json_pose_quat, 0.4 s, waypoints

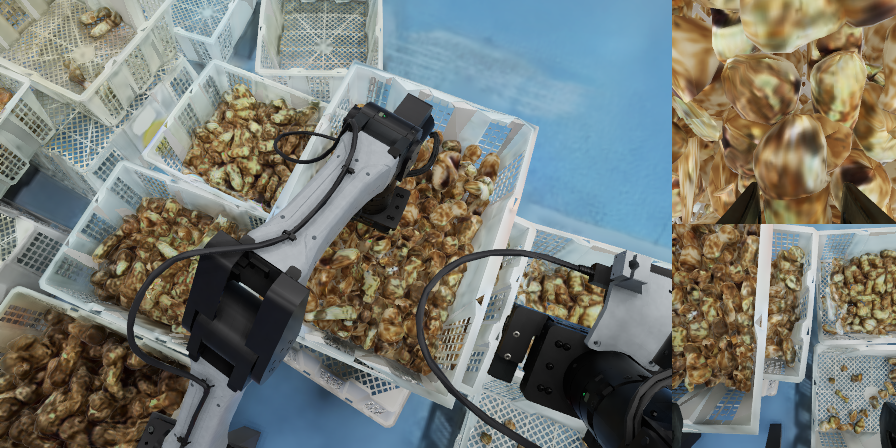R 272 -191 687, 47 0 -88, -1 -100 0, 98. L 424 38 456, -1 1 -100, -8 -100 -1, 40. Camera 160 3 1119, 34 11 -93, 33 -94 1
{"right": {"position": [0.272, -0.191, 0.687], "rotation": [0.001, 0.971, -0.004, 0.240], "gripper": 0.098}, "left": {"position": [0.424, 0.038, 0.456], "rotation": [0.004, -0.999, 0.041, 0.007], "gripper": 0.040}}

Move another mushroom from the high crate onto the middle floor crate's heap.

{"right": {"position": [0.273, -0.191, 0.687]}, "left": {"position": [0.424, 0.039, 0.453], "rotation": [0.005, -0.999, 0.041, 0.010], "gripper": 0.031}}
